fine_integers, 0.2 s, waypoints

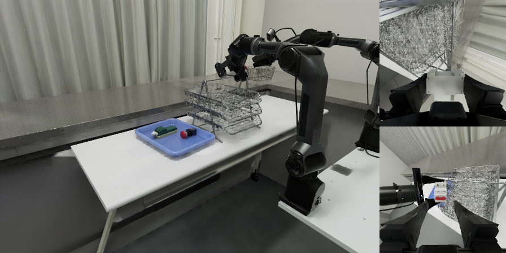R 402 39 355, 63 63 -46, 44 -78 -45, 58. L 457 106 310, 59 -57 -56, 65 -7 76, 74. Camera -235 875 472, 74 -55 -39, -60 -80 0
40210,3906,35467,-22324,-2867,-10844,5796,45741,10626,30986,17905,12397,2240,7420

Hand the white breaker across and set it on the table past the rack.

40925,4923,34855,-22360,-2821,-10872,5802,45741,10627,30986,17879,12403,2242,5732
